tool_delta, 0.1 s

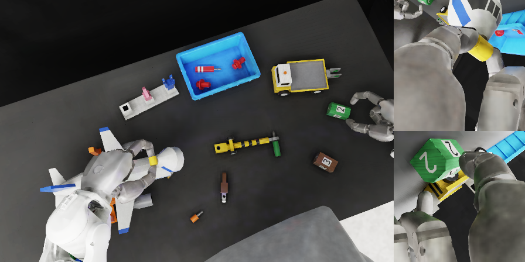R 414 964 250, -68 70 20, -28 0 -96, 43, tips -46 -73 198, -42 -124 197, -19 -80 96, 0 -82 92, 20 -87 81. L -96 815 100, 61 77 19, -29 0 96, 15, tips -39 89 192, -39 113 195, -17 78 100, 1 80 93, 21 83 84. Camera 998, 0 98 20, 100 0 0

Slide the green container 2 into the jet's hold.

R502501503501500501502t500500500i500500500l500500500 L500500500500500500495t500500500i500500500m500500500
